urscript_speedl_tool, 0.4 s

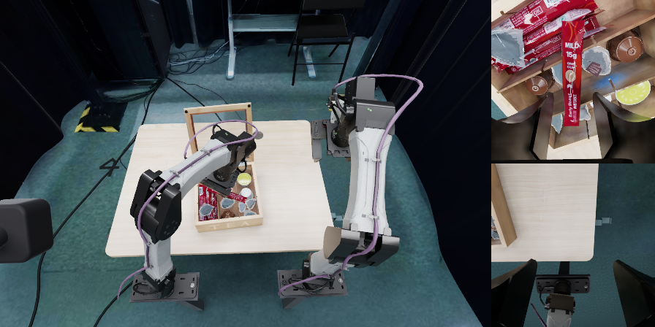R 234 587 416, 0 90 43, 100 -1 2, 86. L -80 773 417, -33 94 11, 34 1 94, 44. Camera 884, -1 83 56, 100 1 0

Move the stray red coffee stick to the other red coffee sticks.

speedl(in_tool([0.000, 0.000, 0.000, 0.00, 0.00, 0.00]), a=5) # right
rq_move(0) # right
speedl(in_tool([-0.006, 0.002, 0.028, -0.01, -0.02, -0.01]), a=5) # left
rq_move(143) # left
